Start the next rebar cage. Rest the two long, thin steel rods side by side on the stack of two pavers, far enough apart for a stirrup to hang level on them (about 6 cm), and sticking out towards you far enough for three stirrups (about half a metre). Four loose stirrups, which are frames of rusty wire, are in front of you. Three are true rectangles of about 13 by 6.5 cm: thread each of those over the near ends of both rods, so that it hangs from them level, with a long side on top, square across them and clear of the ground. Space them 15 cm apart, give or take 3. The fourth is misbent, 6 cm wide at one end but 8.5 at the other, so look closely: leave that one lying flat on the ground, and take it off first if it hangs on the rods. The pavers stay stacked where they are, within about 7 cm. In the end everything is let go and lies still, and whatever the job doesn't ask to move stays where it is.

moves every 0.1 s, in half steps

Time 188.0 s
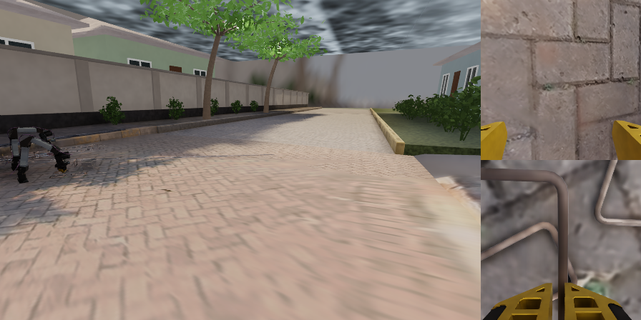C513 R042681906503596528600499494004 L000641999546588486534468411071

R447408536510490486497
R428422546513488482497
R415450545512488485497
R410480538509490492497
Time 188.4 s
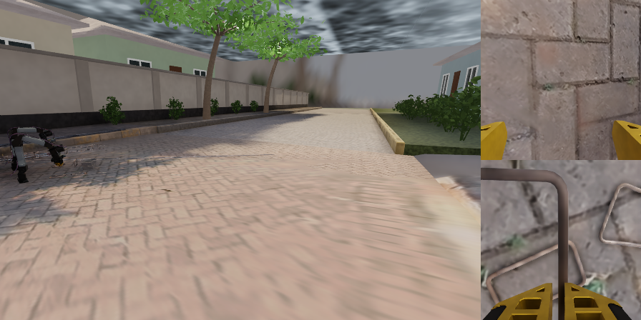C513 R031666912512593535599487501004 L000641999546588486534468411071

R418490536509490492497
R426486536510492486497
R426482533511494484497
R458488527509496485497
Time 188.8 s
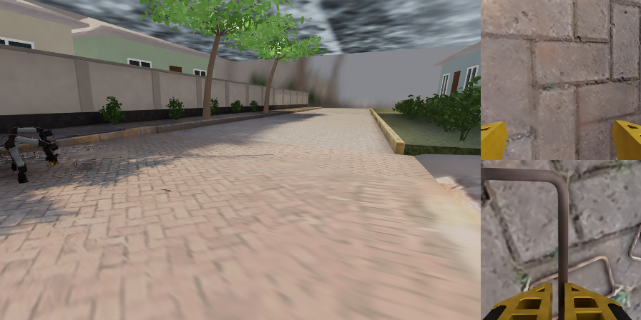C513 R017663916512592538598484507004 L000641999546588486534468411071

R465488527510498482497
R461490528511498481497
R444488531512494478497
R439478532514494474497
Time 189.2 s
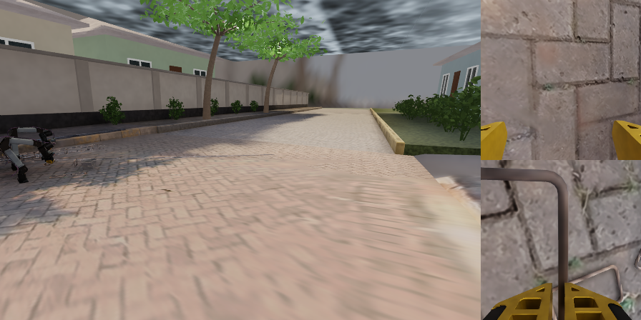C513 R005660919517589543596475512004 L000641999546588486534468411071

R441478530514496474497
R446482527514498474497
R447484524514500474497
R447484522514502474497
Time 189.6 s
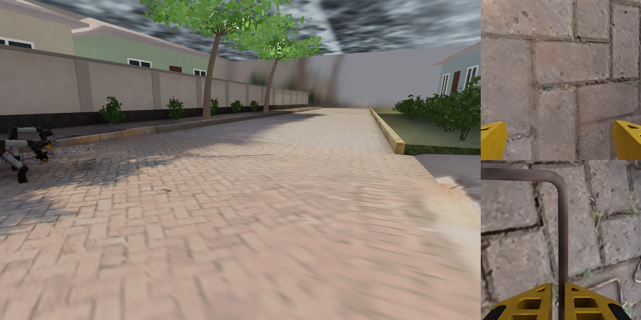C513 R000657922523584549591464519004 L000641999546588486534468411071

R446484523514504474497
R446486520514508474497
R444488517513510475497
R444492512513512475497
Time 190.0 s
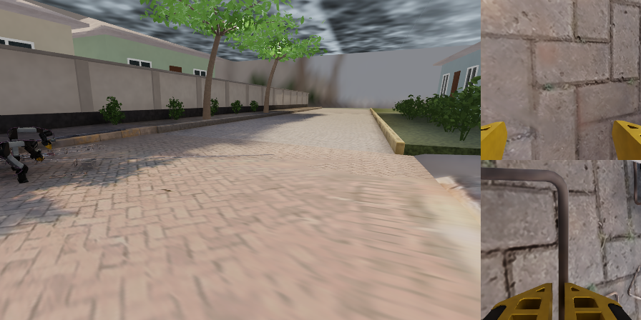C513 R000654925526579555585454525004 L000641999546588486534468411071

R469494508511516481497
R469496508513518480497
R463498509512518478497
R438496511513510475497
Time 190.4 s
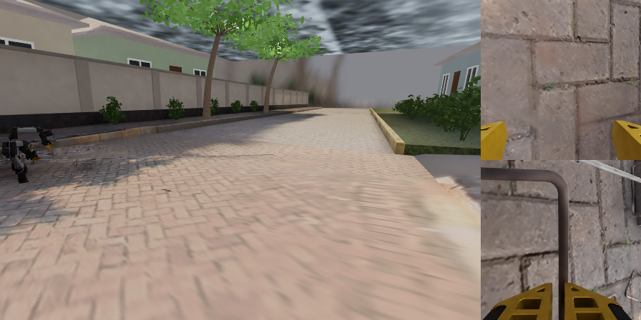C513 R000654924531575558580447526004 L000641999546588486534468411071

R455492512513512480497
R458480515519516481497
R449474516523514480497
R433474517524510478497
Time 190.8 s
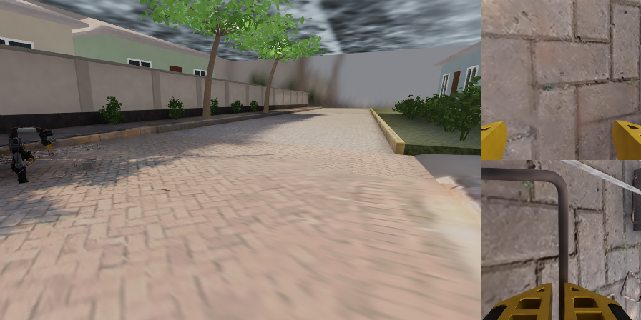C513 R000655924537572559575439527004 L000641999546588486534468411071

R448482515520508480497
R451482517520510480497
R446480520521508477497
R428480525519502474497
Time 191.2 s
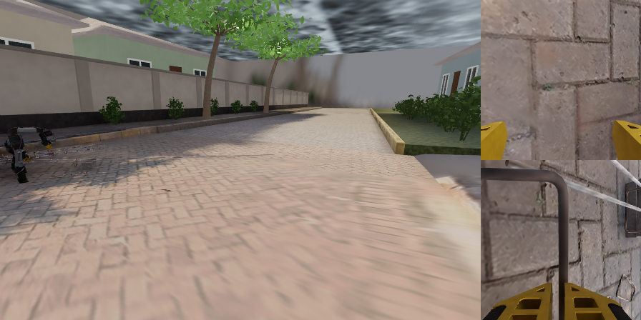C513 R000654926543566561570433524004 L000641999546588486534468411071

R443484522518502476497
R453484535519502474497
R455484548519500471497
R443486563517496468497
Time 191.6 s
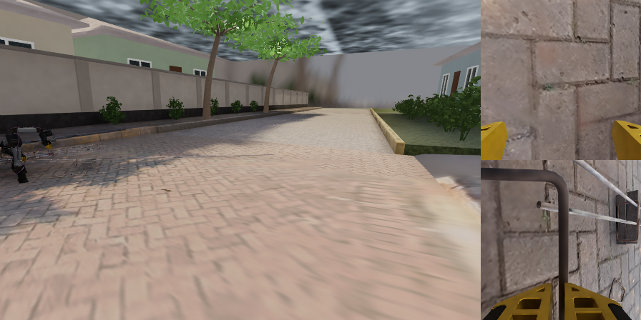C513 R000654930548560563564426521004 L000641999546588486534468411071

R452488552517494470497
R462488560514492470497
R472488563514492470497
R476488570511492469497
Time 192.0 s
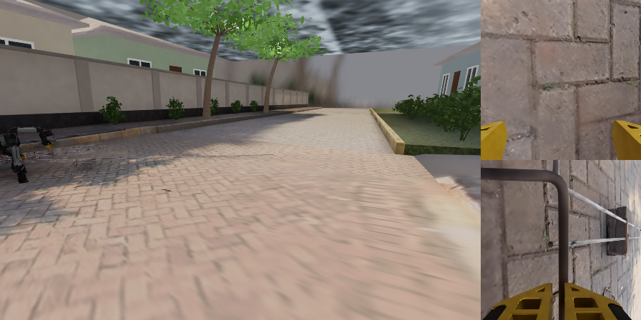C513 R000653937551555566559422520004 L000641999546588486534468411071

R481492567511492472497
R485494562510494475497
R487494551510494479497
R489498545511496481497
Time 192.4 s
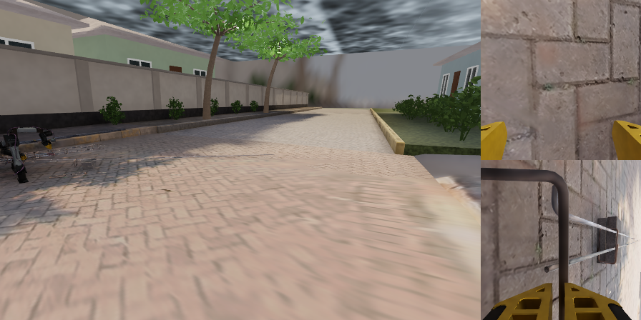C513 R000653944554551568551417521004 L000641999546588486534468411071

R494500542513496482497
R494500542511496484497
R494502542511496484497
R492500543511498484497
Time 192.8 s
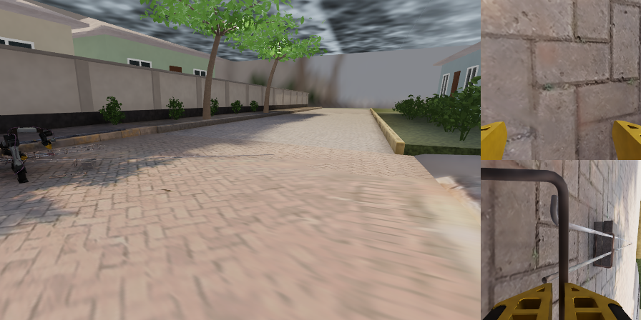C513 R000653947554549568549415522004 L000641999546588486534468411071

R492502543512498485497
R494502539512498485497
R497500533510498486497
R498498527511498488497
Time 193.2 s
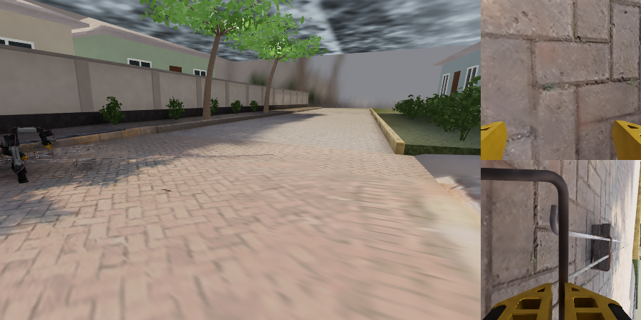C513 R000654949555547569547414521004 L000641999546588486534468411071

R496498524510498489497
R498500523510498489497
R500500522510500489497
R500500519510500489497
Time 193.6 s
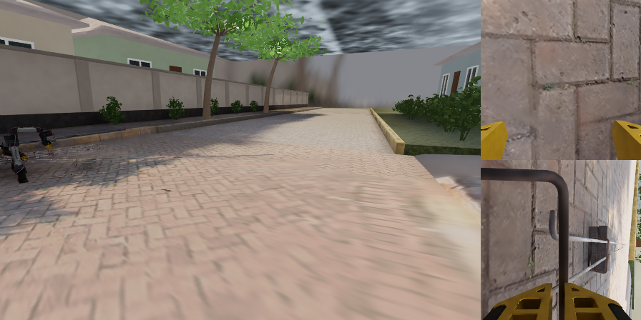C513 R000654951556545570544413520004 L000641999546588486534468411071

R499498513507500493497
R500494507505500497497
R499494503
hold
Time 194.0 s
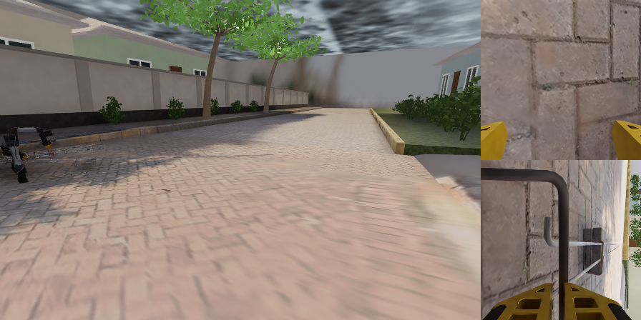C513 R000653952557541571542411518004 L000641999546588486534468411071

hold
hold
hold
R515506509501504502497
R530510521504508502497
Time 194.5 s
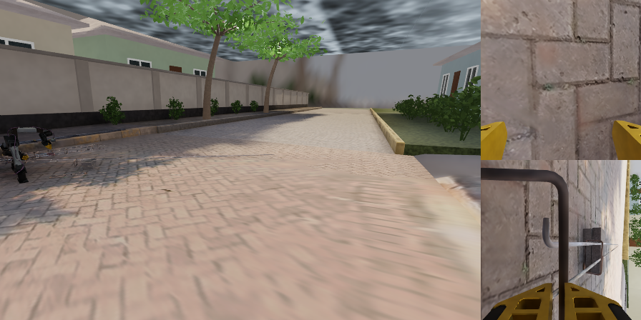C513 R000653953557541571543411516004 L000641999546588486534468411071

R546514528505510504497
R557516523504508502497
R557514516501506502497
R552502514503504505497
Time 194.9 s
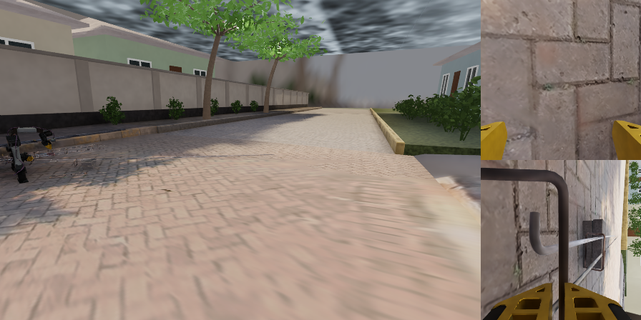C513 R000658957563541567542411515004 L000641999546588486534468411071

R544490517506502510497
R541492519506502510497
R548496524503502512497
R554500529501500516497
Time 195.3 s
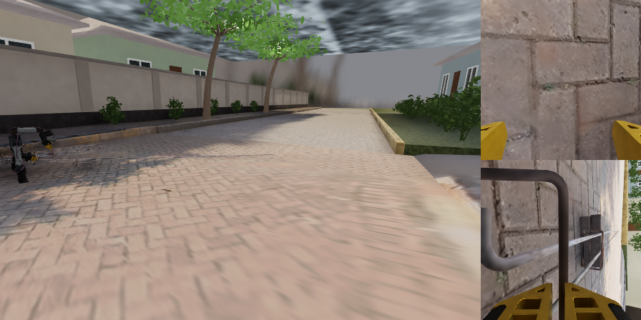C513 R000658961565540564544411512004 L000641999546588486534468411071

R566500529500498522497
R569498530498494527497
R547496525500492526497
R543498530500488526497
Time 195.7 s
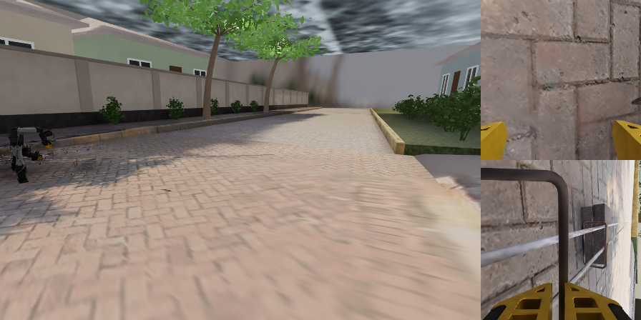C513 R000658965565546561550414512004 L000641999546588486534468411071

R542504532497486525497
R545506530497486525497
R550502534499486524497
R548500538502484525497
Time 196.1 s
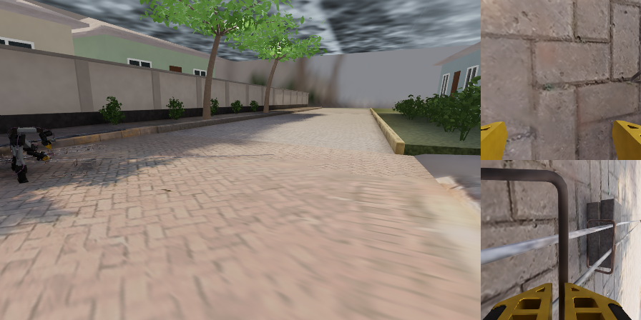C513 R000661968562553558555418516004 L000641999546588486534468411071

R545500540502482525497
R547498541502482525497
R546498542503480524497
R541496542506480525497
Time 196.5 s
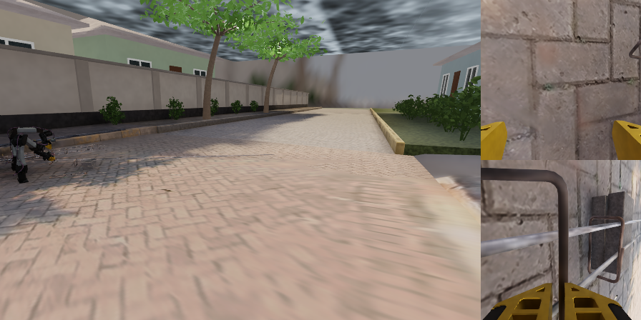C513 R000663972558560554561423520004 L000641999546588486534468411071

R540498543506480527497
R534502545505480530497
R523504540507480529497
R514508536506480527497
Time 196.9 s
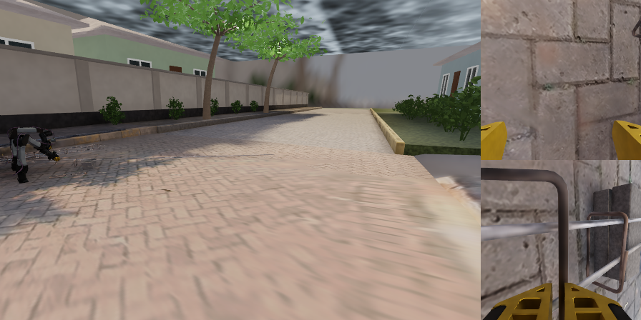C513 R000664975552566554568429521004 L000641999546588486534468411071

R491508530505480523497
R479504527506482517497
R473504524506484513515
R474504522506486513515
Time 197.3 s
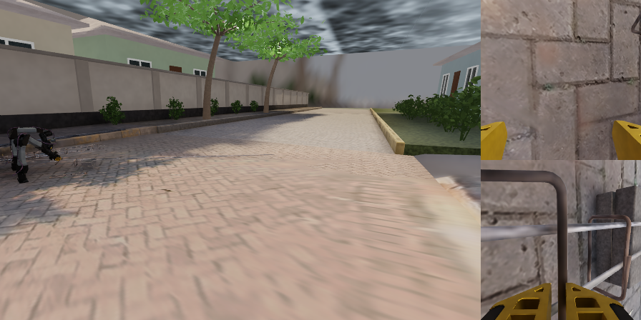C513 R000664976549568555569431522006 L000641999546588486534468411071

R475502521506486513513
R475508516505486511500
R478506514504488510500
R483504511504492507500
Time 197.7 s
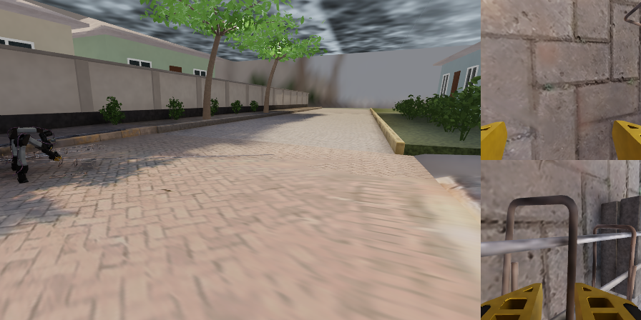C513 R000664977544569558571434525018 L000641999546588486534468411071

R479490492503496505500
R473476472
R472456437502508511500
R471436407505518518500
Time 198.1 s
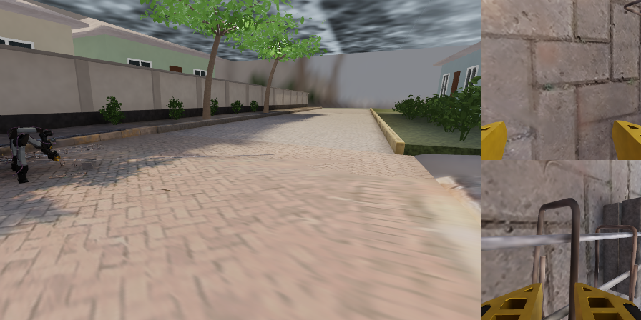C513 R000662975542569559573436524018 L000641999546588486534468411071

R482432390506528527500
R493448386502534532500
R497482402494530528500
R506502399491534530500
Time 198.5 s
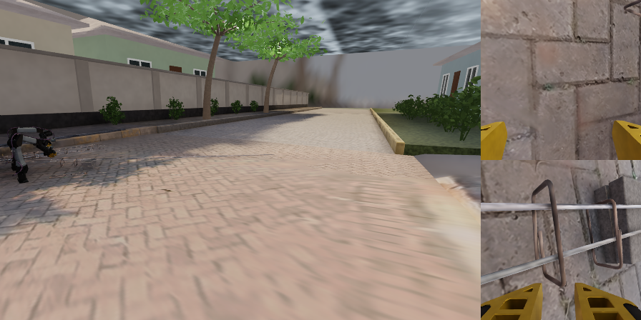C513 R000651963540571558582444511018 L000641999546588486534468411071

R517504392490538533500
R517500408493532526500
R523504407496536527500
R527514405495538529500
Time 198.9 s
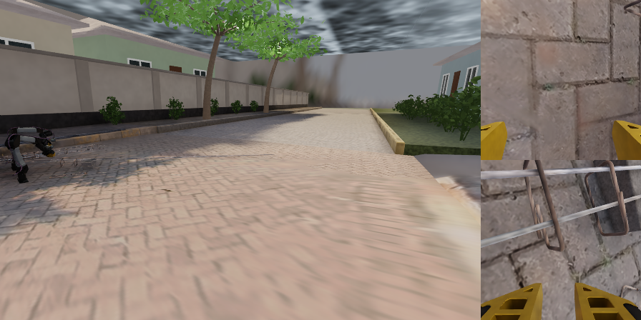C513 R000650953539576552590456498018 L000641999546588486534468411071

R540528396494544532506
R544530394494544532506
R529526415496534527500
R525532420496530524500
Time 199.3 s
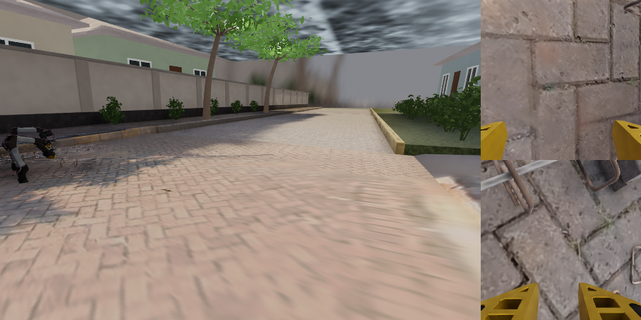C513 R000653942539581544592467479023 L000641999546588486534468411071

R528536421497532525500
R527534423495530522500
R530532424498532523507
R527532423498530523507
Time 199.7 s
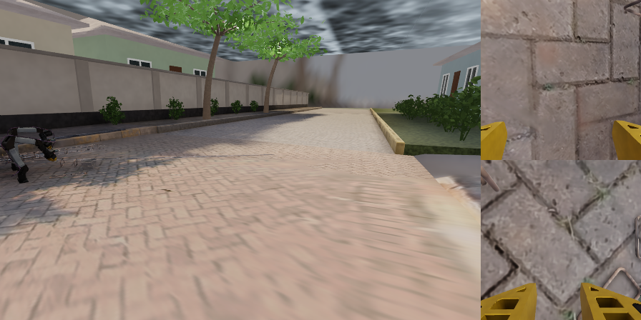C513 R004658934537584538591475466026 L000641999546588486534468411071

R524532426497530521500
R525532424499530520500
R525534424498532523500
R523532428499530520500
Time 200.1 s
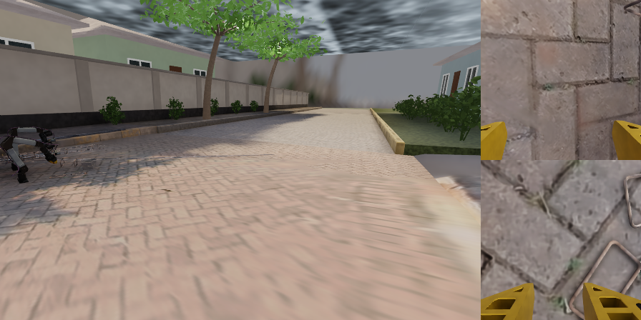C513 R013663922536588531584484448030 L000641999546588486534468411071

R524530430499530520506
R523536428497530521506
R522538431497528521500
R522544431495528522500
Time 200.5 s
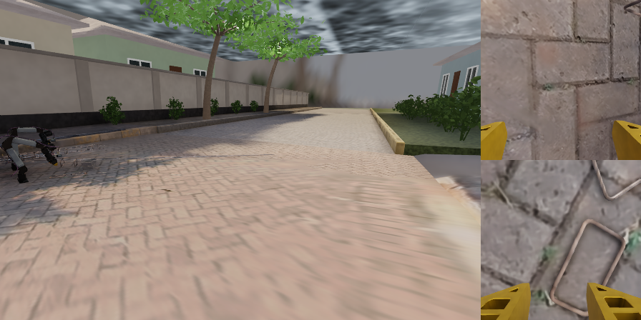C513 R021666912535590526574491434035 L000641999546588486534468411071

R522544434495528522500
R522540438496526519500
R525542439496528517507
R531542440496530517507
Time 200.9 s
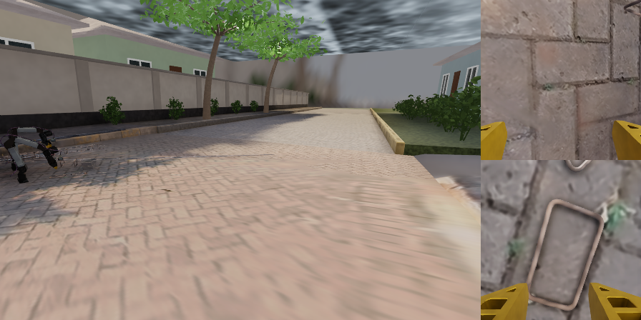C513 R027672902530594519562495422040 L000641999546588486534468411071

R529536448497526514500
R525548461497532514500
R525552472500536512500
R517540482500532507500
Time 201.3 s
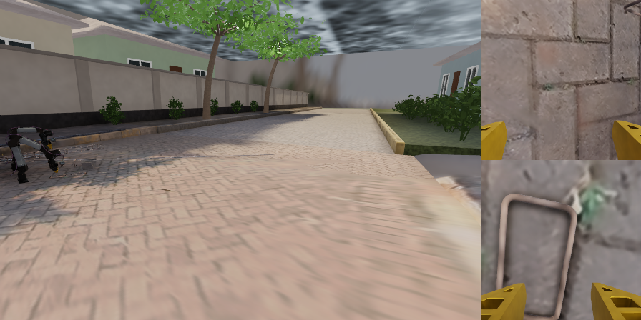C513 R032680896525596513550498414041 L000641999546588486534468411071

R505544485499528506500
R494544490498522504500
R486552490496520505500
R487544491496516505500
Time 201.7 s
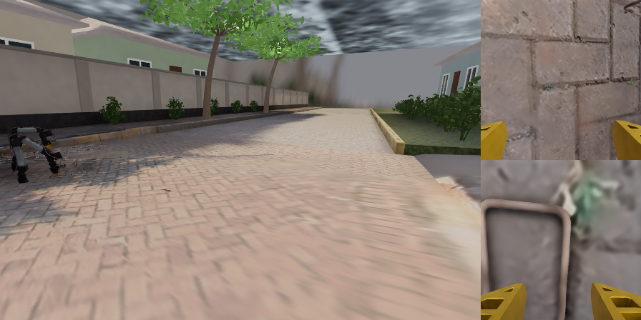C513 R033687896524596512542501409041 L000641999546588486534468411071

R487534491497512502500
R489526490496508500500
R484526489494506502500
R484522489494504502500
